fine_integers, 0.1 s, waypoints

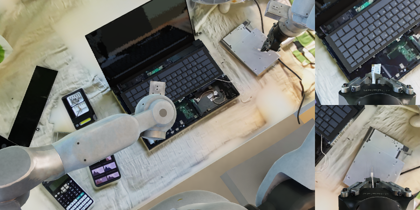R 383 -586 46, 14 10 -98, 61 -79 1, 4. L 366 -160 40, 14 -11 -98, -63 -77 -1, 8. Camera 101 11 1225, 25 -17 -95, -55 -83 0
38255,-58590,4605,-29178,-9902,-2628,425,36558,-16025,4004,28999,-10340,2624,780

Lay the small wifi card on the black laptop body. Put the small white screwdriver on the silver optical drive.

38359,-58772,3697,-29168,-9814,-2601,0,36465,-16149,3215,28999,-10277,2558,0
